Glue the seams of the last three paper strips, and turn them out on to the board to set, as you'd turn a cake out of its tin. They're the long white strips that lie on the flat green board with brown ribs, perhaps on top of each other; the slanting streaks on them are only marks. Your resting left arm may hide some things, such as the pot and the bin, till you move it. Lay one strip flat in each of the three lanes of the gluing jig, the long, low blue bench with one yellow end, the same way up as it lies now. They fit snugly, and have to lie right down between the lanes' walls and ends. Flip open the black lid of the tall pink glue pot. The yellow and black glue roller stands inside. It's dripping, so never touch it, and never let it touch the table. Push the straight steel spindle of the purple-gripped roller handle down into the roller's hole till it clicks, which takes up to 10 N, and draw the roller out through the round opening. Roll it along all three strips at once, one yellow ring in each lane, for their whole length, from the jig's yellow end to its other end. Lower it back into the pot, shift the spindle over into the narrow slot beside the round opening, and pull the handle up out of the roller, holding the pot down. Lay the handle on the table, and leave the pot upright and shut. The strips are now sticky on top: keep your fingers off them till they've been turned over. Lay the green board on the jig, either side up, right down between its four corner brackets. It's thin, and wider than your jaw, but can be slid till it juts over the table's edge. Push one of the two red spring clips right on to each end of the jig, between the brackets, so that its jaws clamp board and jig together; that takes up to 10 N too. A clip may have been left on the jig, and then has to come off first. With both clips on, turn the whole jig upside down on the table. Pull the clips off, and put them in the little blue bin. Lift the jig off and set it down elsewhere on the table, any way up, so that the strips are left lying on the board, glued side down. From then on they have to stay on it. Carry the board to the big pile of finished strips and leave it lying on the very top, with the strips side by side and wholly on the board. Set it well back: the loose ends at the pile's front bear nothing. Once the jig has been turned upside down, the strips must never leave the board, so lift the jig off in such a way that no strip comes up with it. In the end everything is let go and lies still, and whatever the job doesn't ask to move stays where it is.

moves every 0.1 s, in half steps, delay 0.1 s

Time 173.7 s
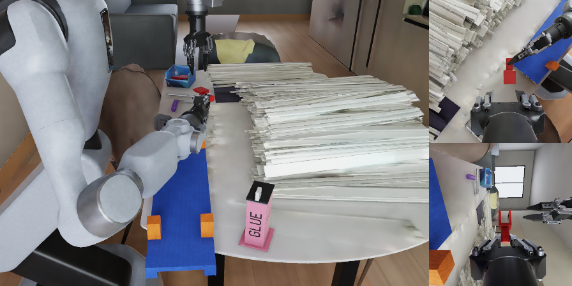C529 R497613536526499597500400499020e448603378 L488599549502600500427501432054e426456551

L502560468e560524517
L498554482e550526526
L494546488
L494540494
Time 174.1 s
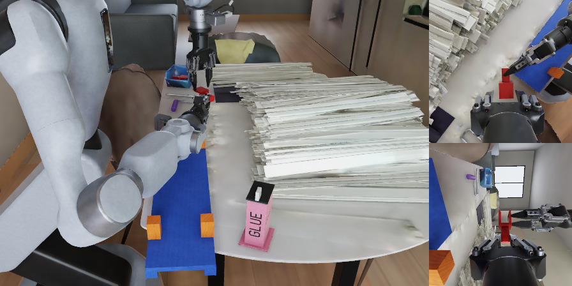C529 R497613536526499597500400499020e448603378 L490610543501600501426501433054e437460552

L494524498
L494508498
hold
hold
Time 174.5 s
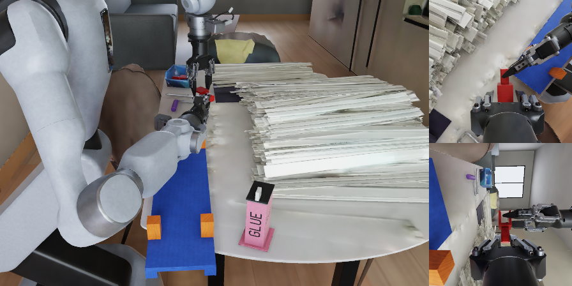C529 R497613536526499597500400499020e448603378 L489614543500600500426501433054e441462553

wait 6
L500500500500500500461
L500500500500500500461
L500500500500500500472
L500500500500500500480
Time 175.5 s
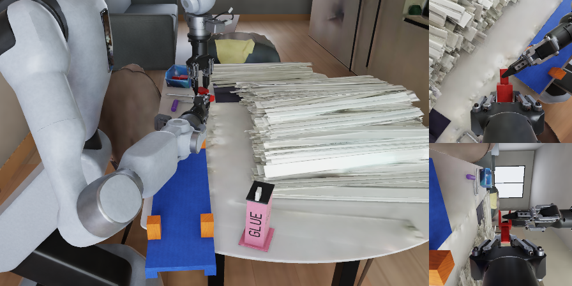C529 R497612536526499597500400499020e448603378 L489614543500600500426500433036e441462553

L500500500500500500480
L500500500500500500480
R500500500500500500520
R500500500500500500520
R500500500500500500517
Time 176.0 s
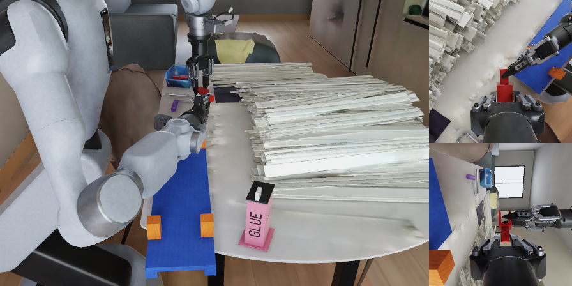C529 R497612536526499597500400499028e448603378 L489614543500600500426500433036e441462553

R500500500500500500505
hold
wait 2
R494500474 L500492526500492500490
R486500448 L498482552498486500490
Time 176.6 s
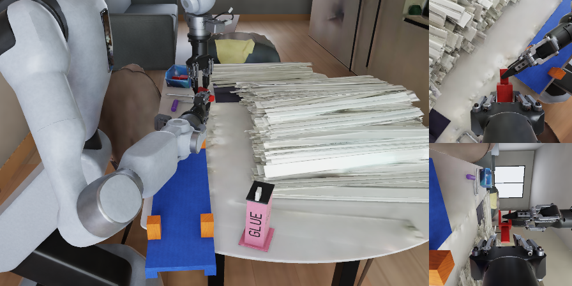C529 R496612536526499596500400499039e448601377 L489613543500600500427500432036e440462553

R483504410484498502511 L493476592500478498490
R483502388472496502511 L487478616500472498490
R493490374460494498508 L475490630500474498490
R495494372452492500500 L469502634500478498490
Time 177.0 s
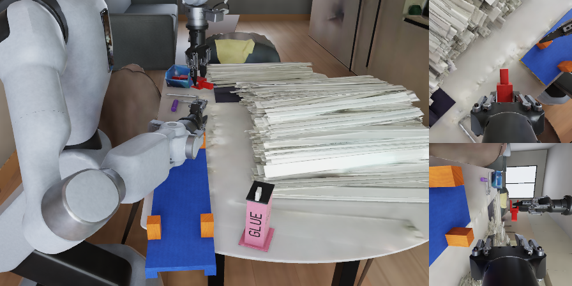C529 R494615516525515596502401515048e442588362 L487610562501600499437500422036e432461560

R501488370450492500500 L463510632500480500490e480508536
R499492372450494500500 L463512632500480500490e486512534
R501492372450494498500 L461512634500480500490
R499494372450492500500 L461514634500482498490
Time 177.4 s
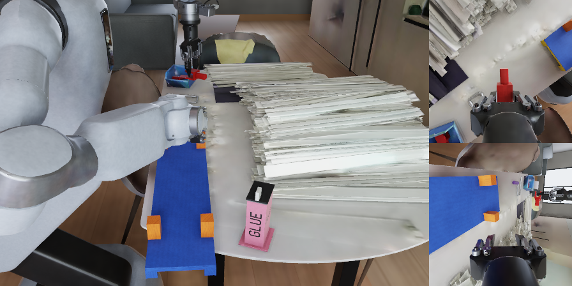C529 R494616488520550584502414550049e436564347 L479611587501600499448500415036e427463569

R505494370448492500500 L461514634500482498490
R507496370448494498500 L459512634500480500490
R507496370450494498500 L461512636502482500490
R503498370450492500500 L461514636502482500490e479538560
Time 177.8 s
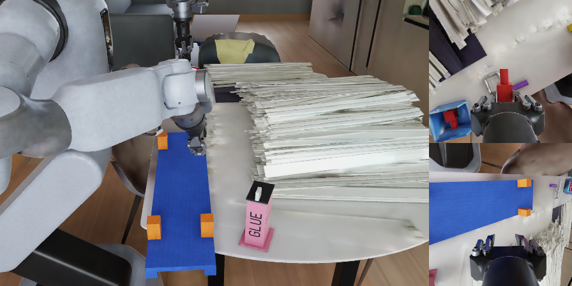C529 R494617460515578560500439579049e430551342 L472614613502600498459499409036e424469579

R507496370448494500500 L459514636500482500490e477544564
R509498368448494500500 L461512636500482498490
R509502372450494500500 L461514638502482498490
R509508372450494502500 L459520638502482500490
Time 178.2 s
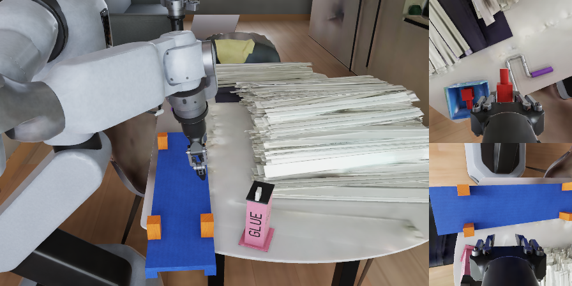C529 R494618431512596527496474596049e429547342 L464617639503600498470499405036e421477591

R507534408464494502500 L465540614502486500490
R507558440476496500500e510496502 L473558592504490500490
R498566472488498502500e510496502 L484578548
R500556494 L494586522
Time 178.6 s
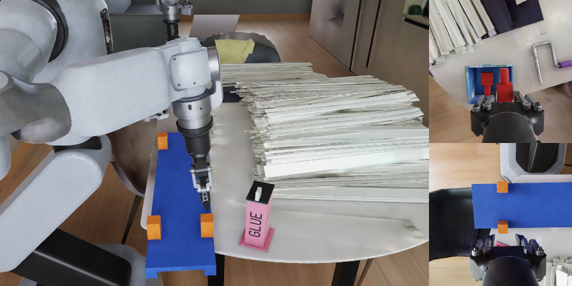C529 R496626414512599504494497600049e431547342 L458627659504600499479500402036e421490601

R500530500 L500574504
R496512500 L498560504e492546528
R500502500 L500546504e490538522
L500542500
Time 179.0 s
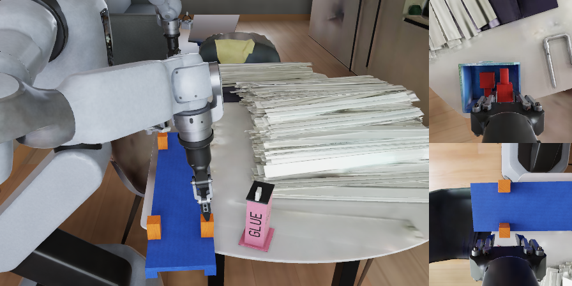C529 R496631414511599503493498600049e432547342 L458641661504600499479500402036e421499607

L500522502
Re504490500 L498508502
Re504490500
hold
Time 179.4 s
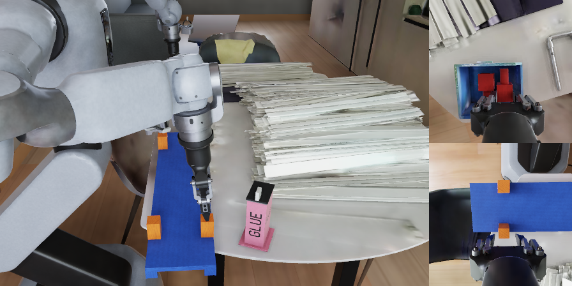C529 R496631414511599503493498600049e432547342 L458645661504600499479500402036e420503609

L496502502
hold
hold
hold
L498500500500500500514
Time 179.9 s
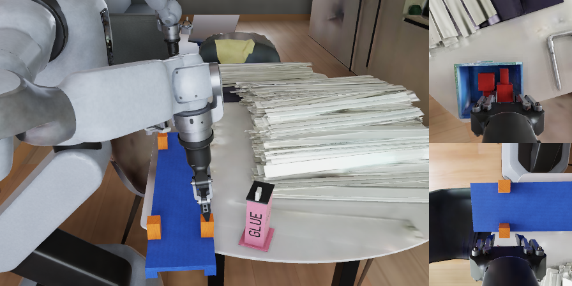C529 R496631414511599503493498600049e432546342 L458645661504600499479500402036e420503609

L500500500500500500507
L500500500500500500505
hold
hold
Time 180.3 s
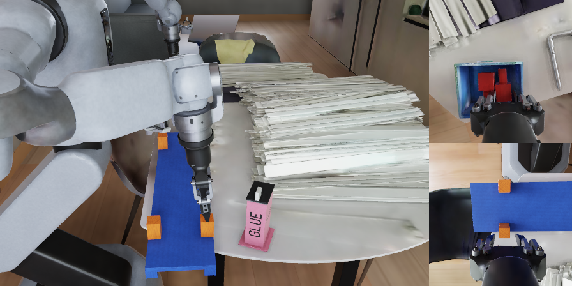C529 R496631414511599503493498600049e432546342 L458645661504600499479500402043e420503609

hold
R498514498 L500474500
R494528496 L502448500
R492538496 L506420502
R496540500 L504410500
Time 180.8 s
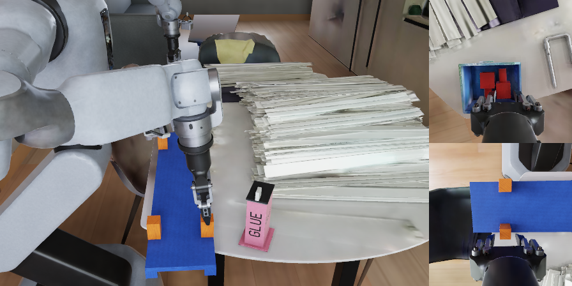C529 R496634413512599503493498600049e432547342 L458638661503600499479500402043e421498607

R498536502 L502400490
R498532502 L500394480
R498520502 L500392472
R496508502e508490502 L498396470
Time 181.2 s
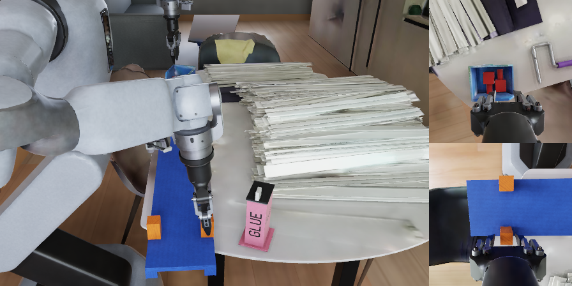C529 R496641413512599503493498600049e433548343 L458617658504600499478500402043e420485598

Re508488500 L496420476
L496444484
L496474490e486488490
L500490496e488498500
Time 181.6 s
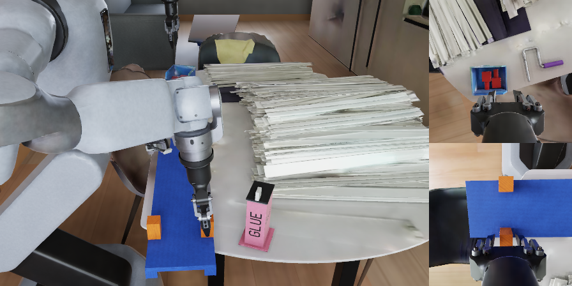C529 R496641413511599503493498600049e434547343 L458603654504600499479500402043e417476590

hold
hold
hold
hold
R500500500500500502460
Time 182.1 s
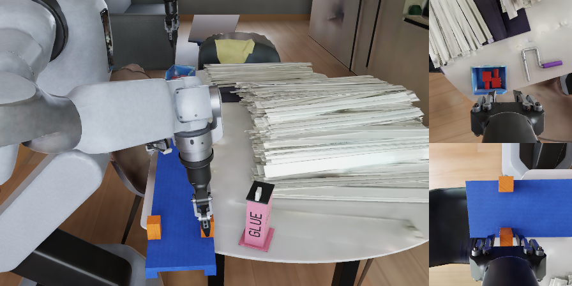C529 R496641413511599503493498600049e434547343 L458602653504600499479500402043e416475590

R500500500500500502460
R500500500500500500468
R500500500500500500480
R500500500500500500480
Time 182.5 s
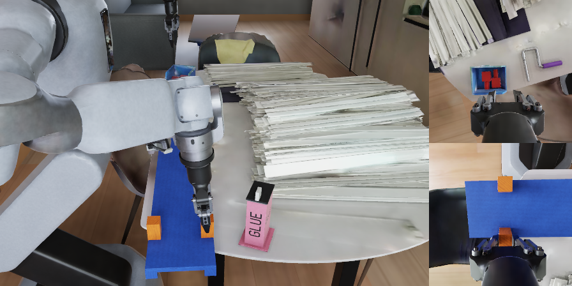C529 R496641413511599503494498600028e434547343 L458602653504600499479500402043e416475590

R500500500500500500480
R500492500
R500484498496500500490
R500478500
R502476504496500498490
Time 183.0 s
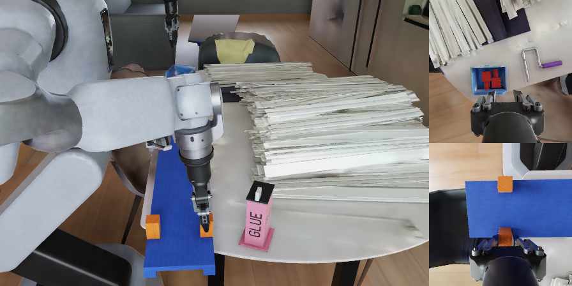C529 R496640413510599501494499600028e434546343 L458602653504600499479500402043e416475590

R502474504
R504474504
R504468504
R502462504e502478500
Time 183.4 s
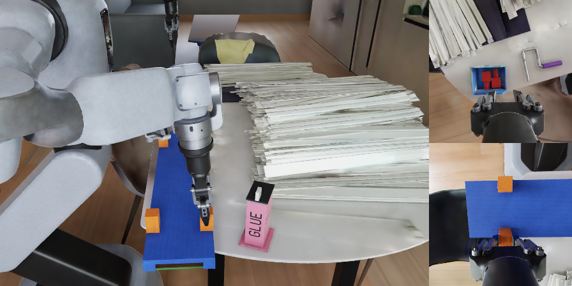C529 R496635413511599499495501600028e434545343 L458602653504600499479500402043e416475590

R504460508e504476500
R502462508
R506474528
R510482548
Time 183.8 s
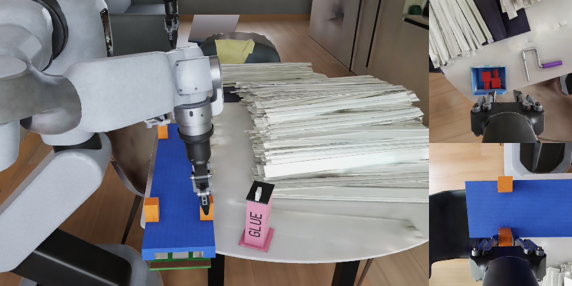C529 R496628414511599499495501600028e436543343 L458602653504600499479500402043e416475590

R511490570
R513494580
R513496584e590478543
R515496582e590466547
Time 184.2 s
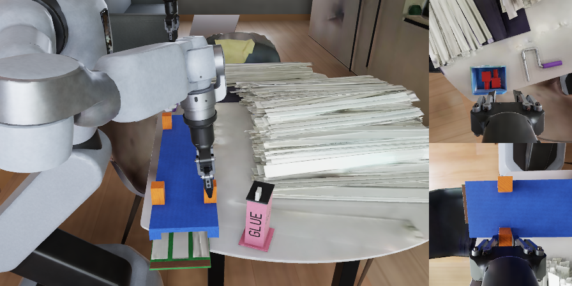C529 R498627428511599500495501600028e450543349 L458602653504600499479500402043e416475590

R517498578
R517500580
R527500576
R537500574e571460567
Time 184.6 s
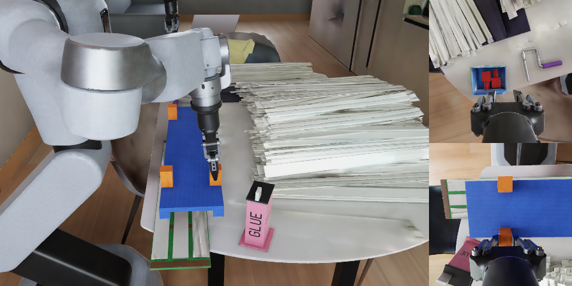C529 R501627444511599499494501600028e467539360 L458602653504600499479500402043e416475590

R549500564e563448567
R562498551
R570502539
R574502533e534468550
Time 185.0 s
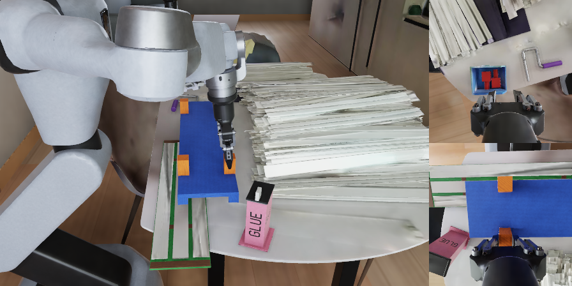C529 R511627456511599499494501600028e480533373 L458602653504600499479500402043e416475590

R576502527e530460548
R580498519
R568506517
R556512517
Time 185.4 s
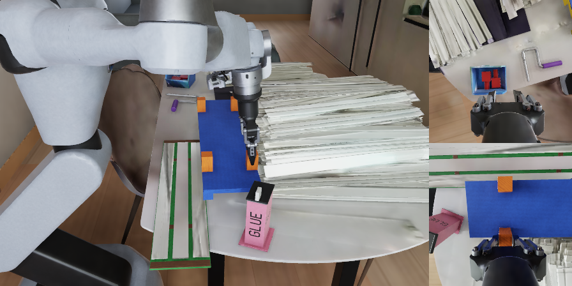C529 R526628462511599499494501600028e486528382 L458602653504600499479500402043e416475590

R532524510e514488528
R514532506e510486522
R504532500
R502530502
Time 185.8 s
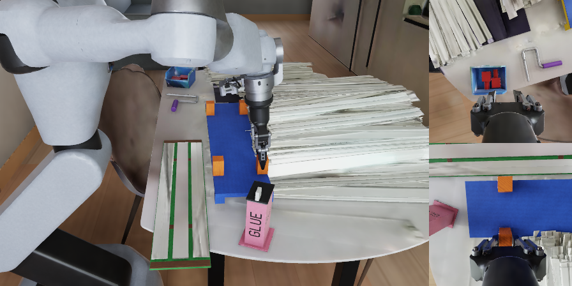C529 R532633463511599500494501600028e488528387 L458602653504600499479500402043e416475590

R498518502
R498506502
R500498504
R500498504
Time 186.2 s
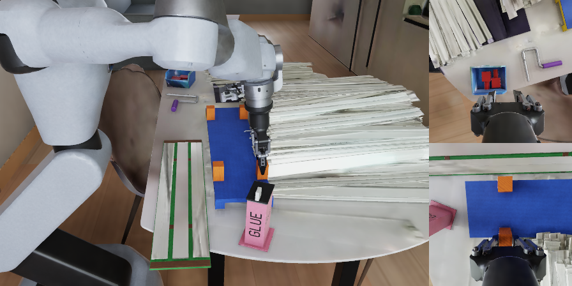C529 R532636463511599499494501600028e489529388 L458602653504600499479500402043e416475590

R500498504
R500498504
R500498504
R500498504
R500498504
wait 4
R500506502
R500512502
R500516500
R500516498
R500510496
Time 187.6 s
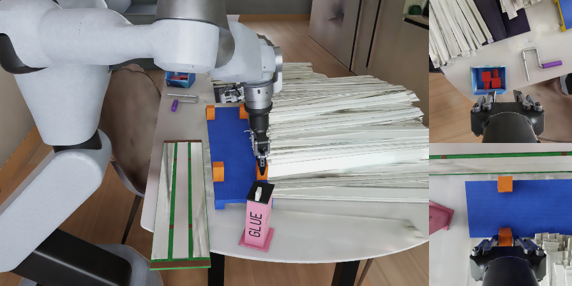C529 R532638464511599500494500600028e489530388 L458602653504600499479500402043e416475590

R500506496
R500504496
R500504496
R500504496
R500504496
R500504496
R500504496
R500502496
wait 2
R500502498500500502516
R500502498500500502516
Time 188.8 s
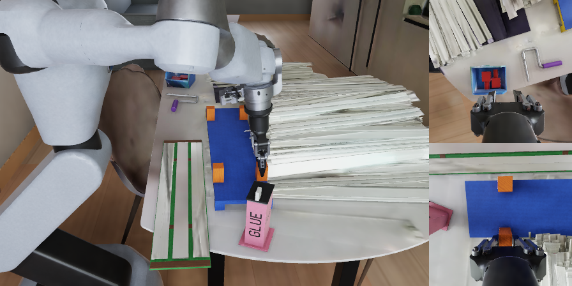C529 R532639464511599500494500600028e489530388 L458602653504600499479500402043e416475590

R500502498500500500514
R498500502500498500505
hold
hold
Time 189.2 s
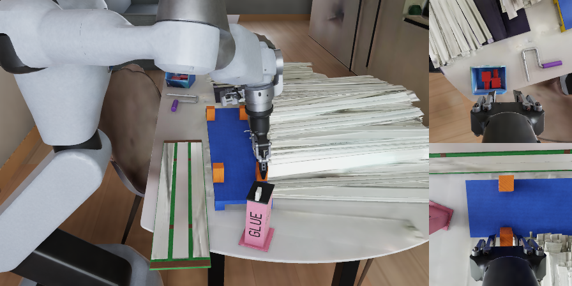C529 R532639464511599500494501600043e489530388 L458602653504600499479500402043e416475590

hold
R494472500
R492444500
R480418482510504496490
R464412464518508492490
R439446429530514486493
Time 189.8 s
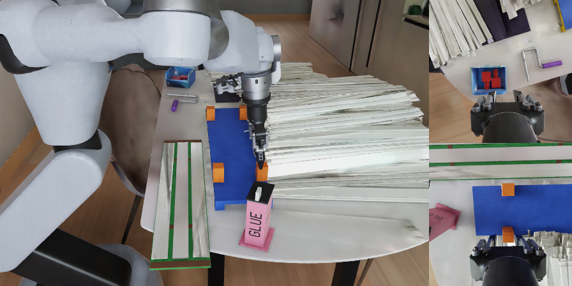C529 R529628460512599503496497600038e482527380 L458602653504600499479500402043e416475590

R421480415538516482500e338524331
R405500399540518486500e293548338
R405500403540518486500
R407500401540518484500
